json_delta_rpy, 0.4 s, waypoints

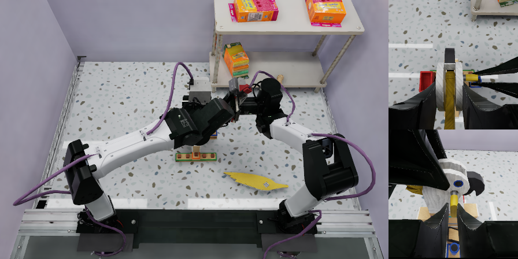R 307 -38 229, -3 100 -1, 100 3 2, 10. L 290 5 251, 87 2 -50, 2 -100 0, 31. Camera -170 15 961, 49 0 -87, 0 -100 1

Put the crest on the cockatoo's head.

{"right": {"position": {"x": -9.3, "y": 18.0, "z": 0.5}, "rotation": {"roll": 2.1, "pitch": -1.4, "yaw": 1.7}, "grip": 0.00}, "left": {"position": {"x": -3.2, "y": -27.5, "z": 6.0}, "rotation": {"roll": -6.5, "pitch": -0.1, "yaw": -2.6}, "grip": 0.00}}
